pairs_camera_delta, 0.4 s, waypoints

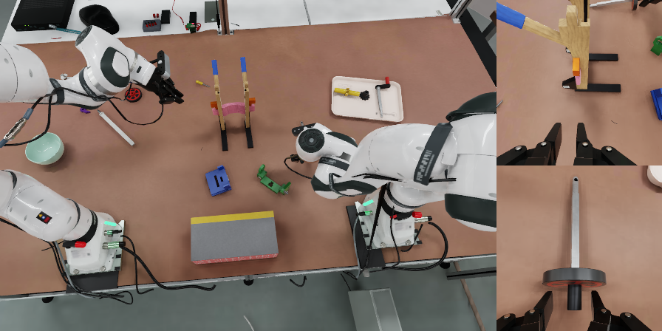R 239 -32 1117, 20 10 97, 96 -22 -18, 47. L -249 -243 1029, 52 28 81, 15 90 -40, 21. Camera 1050, -1 -42 -91

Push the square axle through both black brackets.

R: position x=+2 y=-3 z=-1 rotation rx=+0.9 ry=+0.1 rz=+0.0 grip=+1 | L: position x=+1 y=+1 z=+0 rotation rx=+0.1 ry=+0.2 rz=+0.2
